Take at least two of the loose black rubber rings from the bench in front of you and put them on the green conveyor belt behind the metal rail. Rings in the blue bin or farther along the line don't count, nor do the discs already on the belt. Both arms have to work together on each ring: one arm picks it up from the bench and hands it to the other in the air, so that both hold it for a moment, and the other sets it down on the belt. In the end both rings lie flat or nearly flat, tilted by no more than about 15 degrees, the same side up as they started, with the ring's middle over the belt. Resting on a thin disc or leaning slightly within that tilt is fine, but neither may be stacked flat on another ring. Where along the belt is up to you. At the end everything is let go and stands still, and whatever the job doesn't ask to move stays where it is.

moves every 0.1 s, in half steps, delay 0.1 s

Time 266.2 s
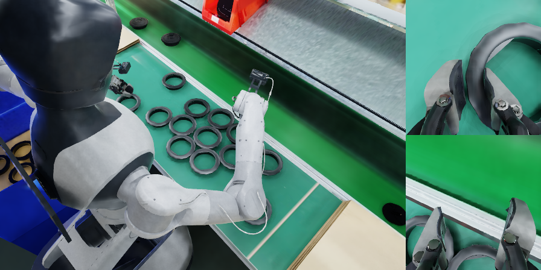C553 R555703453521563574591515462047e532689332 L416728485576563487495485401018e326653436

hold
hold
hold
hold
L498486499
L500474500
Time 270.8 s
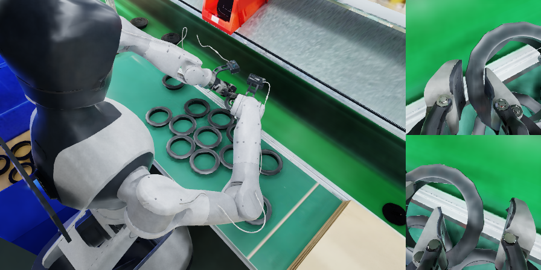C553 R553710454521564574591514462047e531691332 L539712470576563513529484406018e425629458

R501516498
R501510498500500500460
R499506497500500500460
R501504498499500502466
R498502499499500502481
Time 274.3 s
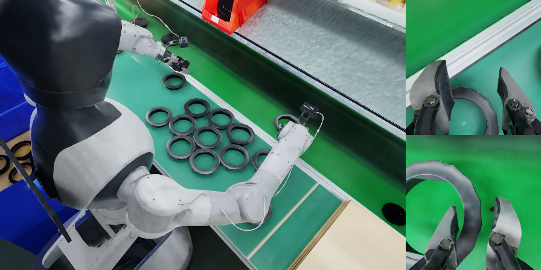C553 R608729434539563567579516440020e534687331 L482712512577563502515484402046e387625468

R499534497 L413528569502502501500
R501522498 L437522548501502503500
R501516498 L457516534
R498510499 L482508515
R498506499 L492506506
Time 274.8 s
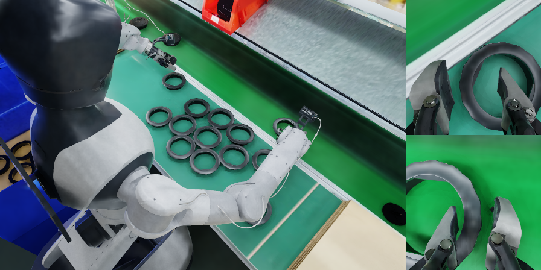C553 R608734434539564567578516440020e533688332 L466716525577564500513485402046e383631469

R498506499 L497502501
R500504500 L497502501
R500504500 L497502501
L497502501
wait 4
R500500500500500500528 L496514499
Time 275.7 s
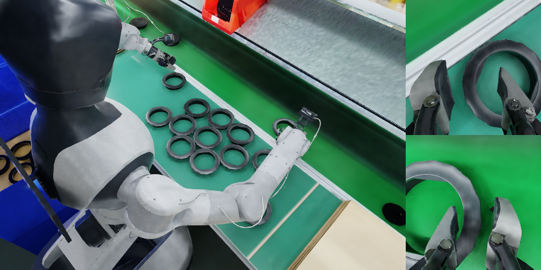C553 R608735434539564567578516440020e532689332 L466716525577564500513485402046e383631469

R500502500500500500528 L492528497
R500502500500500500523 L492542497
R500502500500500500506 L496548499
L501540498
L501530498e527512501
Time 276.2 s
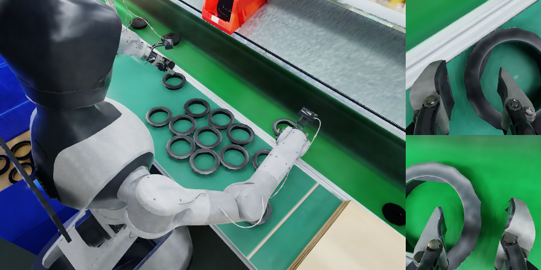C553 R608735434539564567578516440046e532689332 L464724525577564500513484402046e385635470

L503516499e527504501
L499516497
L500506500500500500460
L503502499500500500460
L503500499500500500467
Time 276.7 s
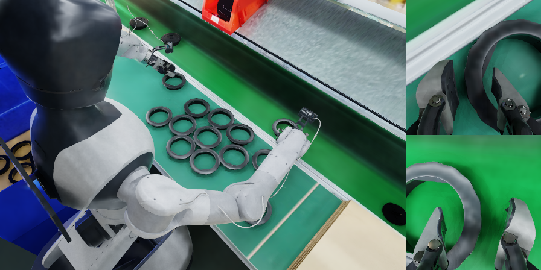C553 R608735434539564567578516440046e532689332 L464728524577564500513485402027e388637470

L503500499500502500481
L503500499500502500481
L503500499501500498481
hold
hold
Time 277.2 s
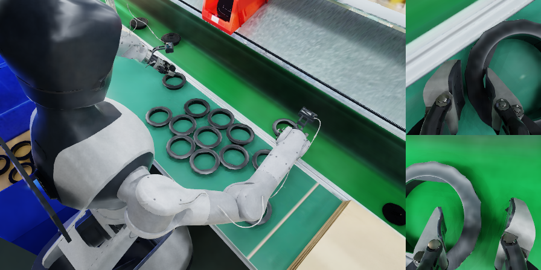C553 R608735434539564567578516440046e532689332 L464728524577563500513485402020e389637470

hold
hold
R500490500 L500484500
R500480500 L500470500
R500452500 L506436500
R502428501 L512412496
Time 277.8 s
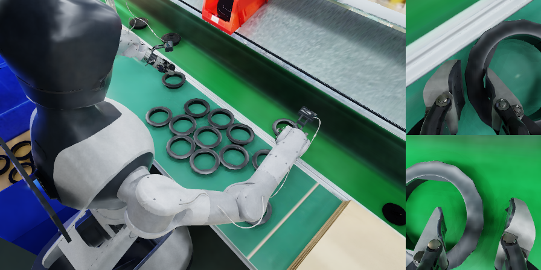C553 R607734434538565566578515440046e533688331 L464724524577564500513484402020e387634470

R484410509 L542420476
R465406516503498497500 L568446456
R433424528503492497500 L592478430498498499490
R417442533503488499500 L608490421498494499490
R401460536502484501500 L613496410498496499490
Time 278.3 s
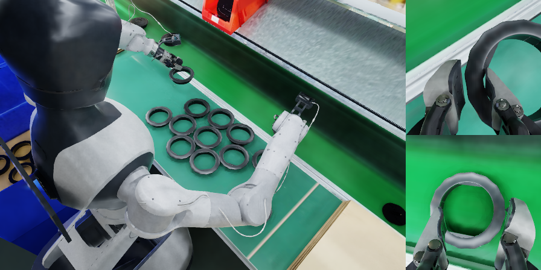C553 R598716437537564567580515442046e535687328 L478712516577564503516485403020e388623467

R401466536502484501500 L611498409500496500490
R399468535500484500500 L613498412500496500490
R399468535500484500500 L613498412498496499490
R398466539501484498500 L611500411498496499490
R398468537501484498500 L609504410500494500490
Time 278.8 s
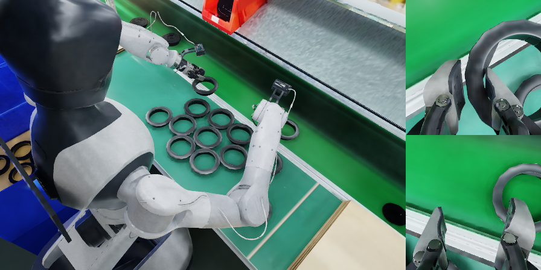C553 R574708446528564572587516453046e534688328 L505711496577563508522485404020e403620464

R411470533502486501500 L609504410500494500490
R425472527502488501500 L609504410498496499490
R452480517500492500500 L603502421498496499490
R466484512 L597500427500496500490
R488490504e494506506 L568500449
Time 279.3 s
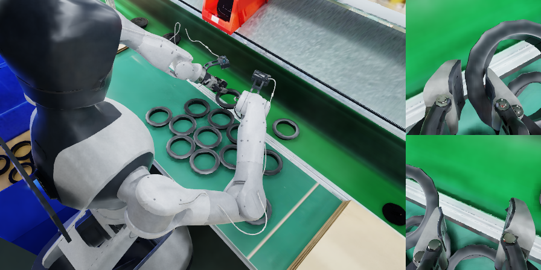C553 R556703452521564574591516461046e532689332 L531712476576564512528485405020e421623458

R493494502e494506504 L543500466500498500490
L518502489
R500496500 L509500492e512494489
R500496500 Le507494492
R500496500
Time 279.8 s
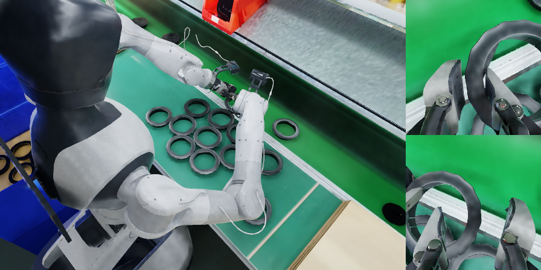C553 R555702453521564574591516461046e532689333 L539713470576564513529485406020e428625454

L501496503
hold
hold
hold
hold
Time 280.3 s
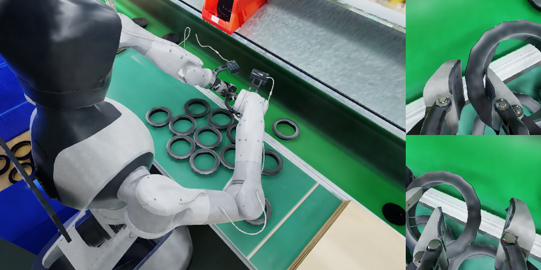C553 R555702453521564574591516461046e532689333 L539712470576564513529485406020e428624454

hold
R497510503
R492522506
R492538504499498497500
R493548502
R498542499
R501532498
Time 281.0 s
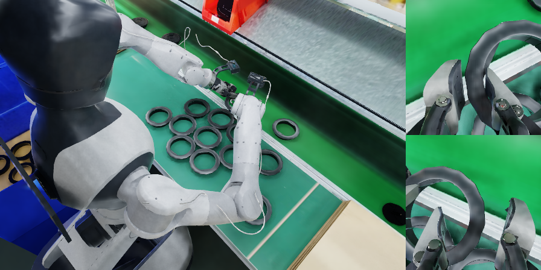C553 R553709454520563575591515462046e530692332 L539712470576564513529485406020e428624454

R501522498
R501518498
R501512498498500499460
R503508499498500499460
R503506499498500499466
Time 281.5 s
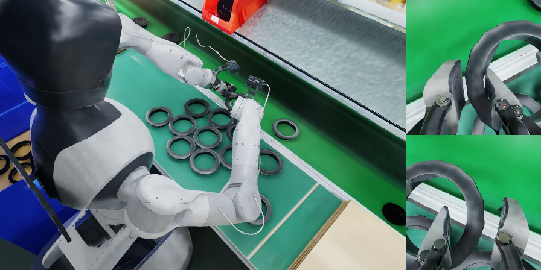C553 R553711454521564574591515462026e530693332 L539712470576564513529485406020e428624454

R500504500500500500484
R500504500500500500484
R500504500500500500484
R501504498
R501504498
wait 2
L501500498498500499528
L501500498498500499528
L500500500500500500523
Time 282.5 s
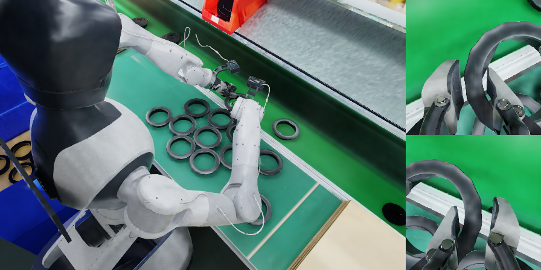C553 R553712454520564574591515462017e530693332 L539712470576563513529484406041e428624454

L496504505500498500505
L496504505
L497504503
hold
L497490501
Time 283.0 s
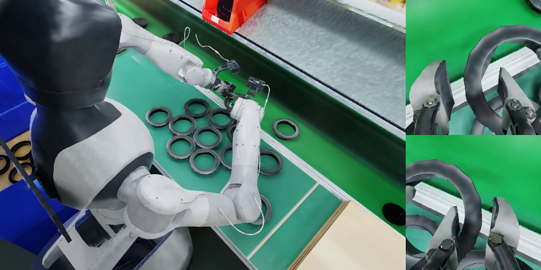C553 R553712454520564574591515462017e530693332 L539712470576563513529484406046e428624454

L497476503
R514500509 L483454507
R526502515500502500490 L469440510
R557508532500524500490 L433454515
R580512544500542500490 L406474516e425448516
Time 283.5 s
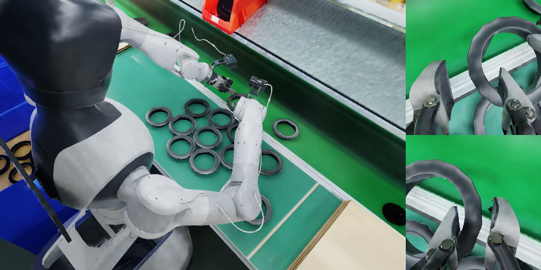C553 R558713456523564573590514459017e529692335 L534704471576563513530484406046e422618455

R584526552501550503490 L393486516
R586536551501556503490 L401480512
R558564535499548502490 L429482510
R531582519499538502490 L456488506
R513582505499522504490 L481492500
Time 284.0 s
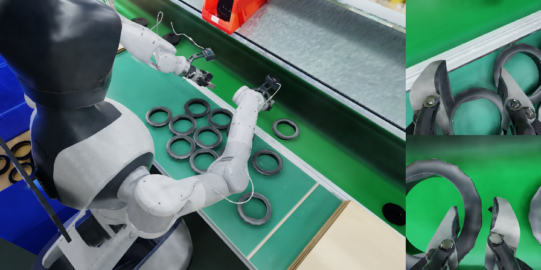C553 R577721466552562558565516426017e521688353 L512701475576564513530484406046e405609458

R500568500497508503490 L496494501
R498544499 L503496499
R496532501 L502496501
R496520501 L502496501
R496514499
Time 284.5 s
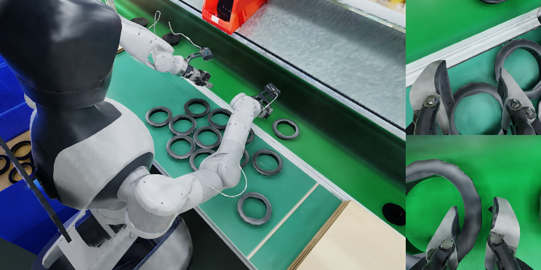C553 R578734466555563554560515421017e516690358 L510700475576564513530484406046e403608458

R497508501
R497504501
R497502501
R497500503
R497500503
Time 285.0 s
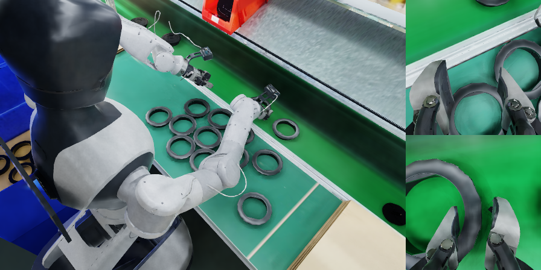C553 R578735466555564554560515421017e515690358 L511700475576564513530484406046e403608458

hold
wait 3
R500500500500500500530
R500500500500500500530
R500500500500500500525
R500500500500500500507
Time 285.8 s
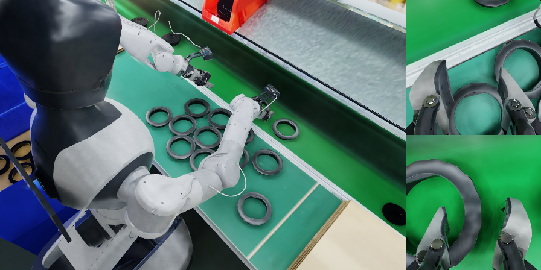C553 R578735466555564554560515421042e515690358 L511700475576563513530484406046e403608458

hold
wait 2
R500488500
R500478500
R499446497
R498424495
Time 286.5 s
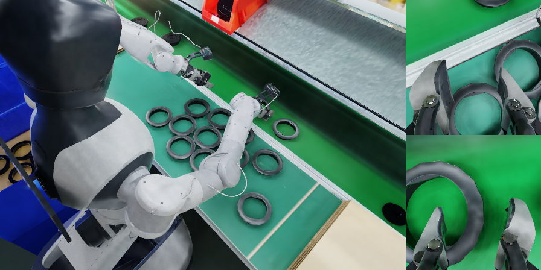C553 R577732466554564554559516421045e516690357 L511700475576563513530484406046e403608458

R482402485
R467396472
R457412464
R454428463
R464456471e507516475
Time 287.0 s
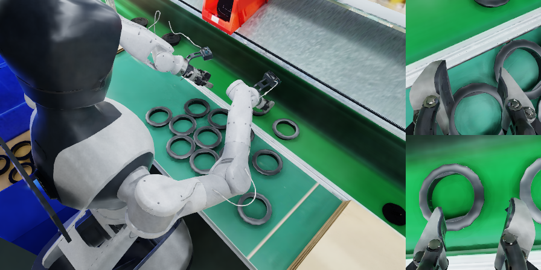C553 R571711460555564553559516421045e523688351 L511700475576563513530484406046e403608458

R474474483e494520487
R484494492
R492498497
hold
hold
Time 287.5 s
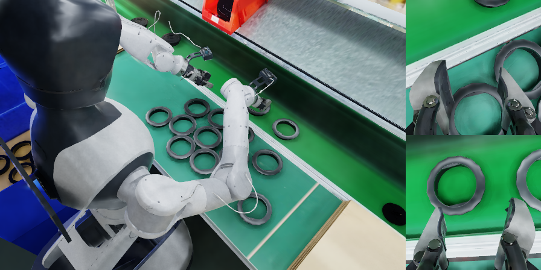C553 R566706457555564554560515421045e524690348 L511700475576563513530484406046e403608458

hold
hold
hold
hold
hold
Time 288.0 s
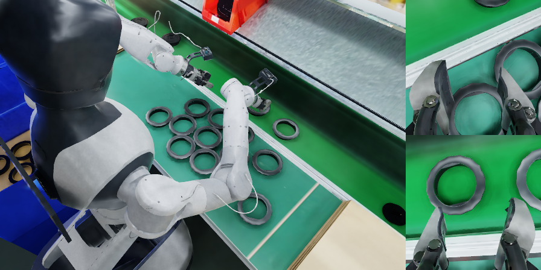C553 R566706456555564554560515421045e524690348 L511700475576563513530484406046e403608458

hold
hold
hold
hold
hold
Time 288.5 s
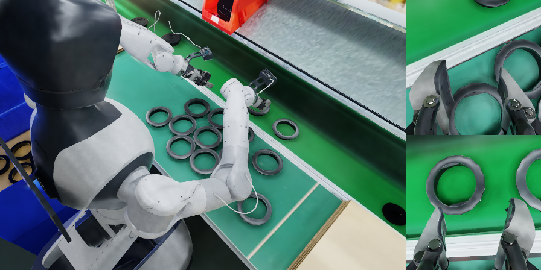C553 R566706456555564554560515421045e524690348 L511700475576563513530484406046e403608458

done
